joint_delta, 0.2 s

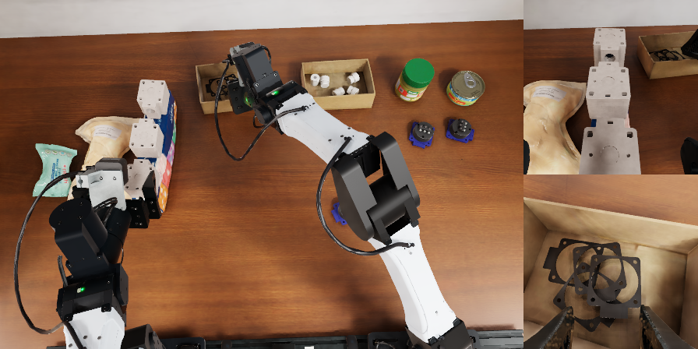R joints 31 143 114 -17 3 11, 557 73 63, 62 31 -72, 35 -93 -9, 40. L joints 13 48 20 2 14 7, 303 275 183, 91 -5 -42, -5 -100 0, 88. Camera 19 37 900, 36 0 -93, -3 -100 -1

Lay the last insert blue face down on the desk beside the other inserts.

R501498503500501499501 L500500500500500500501
